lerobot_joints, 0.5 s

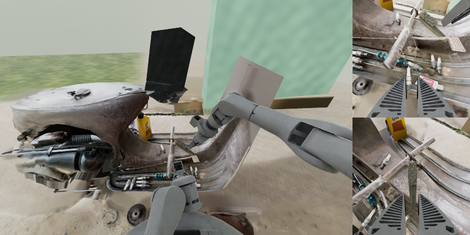R joints 12 -30 -66 -75 55 -65 10, 653 -61 140, 33 31 -89, 69 -72 0, 33. L joints 64 -15 24 -116 -31 55 57, 466 9 69, 60 3 -80, 21 -97 13, 27. Base. Camera 35 26 735, 84 0 -54, 0 -100 0
{"right_j1.pos": 12.2, "right_j2.pos": -29.9, "right_j3.pos": -65.8, "right_j4.pos": -74.8, "right_j5.pos": 55.1, "right_j6.pos": -64.9, "right_j7.pos": 10.4, "right_grip.pos": 27, "left_j1.pos": 64.4, "left_j2.pos": -14.8, "left_j3.pos": 24.5, "left_j4.pos": -115.7, "left_j5.pos": -30.6, "left_j6.pos": 55.4, "left_j7.pos": 56.9, "left_grip.pos": 23, "forward.pos": 0.0, "left.pos": 0.0, "turn_left.pos": 0.0}

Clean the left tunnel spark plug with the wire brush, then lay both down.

{"right_j1.pos": 12.6, "right_j2.pos": -30.4, "right_j3.pos": -65.1, "right_j4.pos": -76.1, "right_j5.pos": 55.9, "right_j6.pos": -66.2, "right_j7.pos": 9.7, "right_grip.pos": 29, "left_j1.pos": 66.9, "left_j2.pos": -17.2, "left_j3.pos": 24.8, "left_j4.pos": -118.0, "left_j5.pos": -26.6, "left_j6.pos": 57.2, "left_j7.pos": 55.3, "left_grip.pos": 24, "forward.pos": -0.3, "left.pos": -0.1, "turn_left.pos": 0.0}
